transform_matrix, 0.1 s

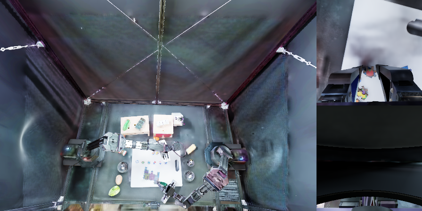R -188 -24 20, 53 78 -35, -83 56 -1, 0. L 13 -67 20, 3 -14 -99, -96 -27 1, 22. Camera -205 19 1252, 44 -2 -90, 2 -100 4
right matrix: -0.186 -0.829 0.528 -0.188 -0.292 0.560 0.776 -0.024 -0.938 -0.010 -0.346 0.020; gripper: 0.000
left matrix: 0.266 -0.963 0.031 0.013 -0.953 -0.268 -0.144 -0.067 0.147 0.008 -0.989 0.020; gripper: 0.022

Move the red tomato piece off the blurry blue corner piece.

right matrix: -0.189 -0.828 0.529 -0.188 -0.301 0.561 0.771 -0.025 -0.935 -0.013 -0.355 0.016
left matrix: 0.267 -0.963 0.031 0.013 -0.955 -0.268 -0.127 -0.065 0.131 0.004 -0.991 0.011; gripper: 0.006
